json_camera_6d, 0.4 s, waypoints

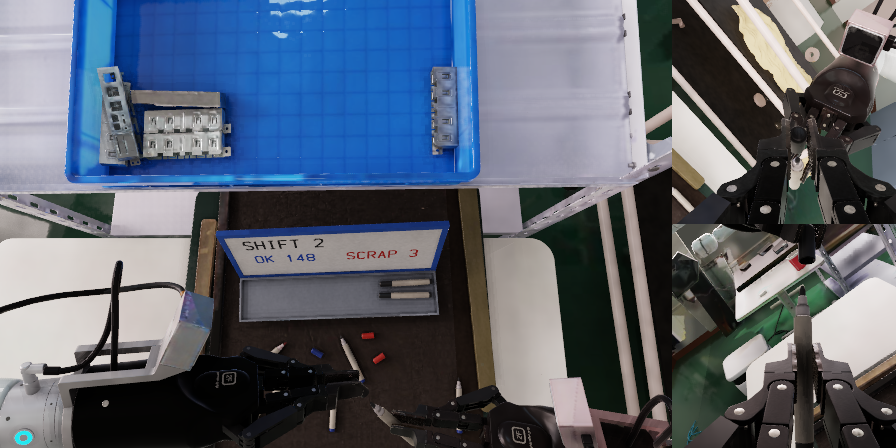R 71 215 449, -98 -10 16, 19 -65 73, 9. L 13 159 416, 98 -4 21, 21 42 -88, 10. Camera 871, -5 -22 -97
{"right": {"position": [0.071, 0.215, 0.449], "rotation": [-0.028, -0.750, -0.661, 0.188, -0.653, 0.734], "gripper": 0.009}, "left": {"position": [0.013, 0.159, 0.416], "rotation": [0.053, -0.908, -0.414, 0.210, 0.416, -0.885], "gripper": 0.010}}

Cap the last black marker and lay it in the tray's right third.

{"right": {"position": [0.072, 0.210, 0.447], "rotation": [-0.023, -0.743, -0.669, 0.191, -0.660, 0.727], "gripper": 0.000}, "left": {"position": [0.018, 0.164, 0.418], "rotation": [0.056, -0.910, -0.412, 0.212, 0.414, -0.885], "gripper": 0.000}}
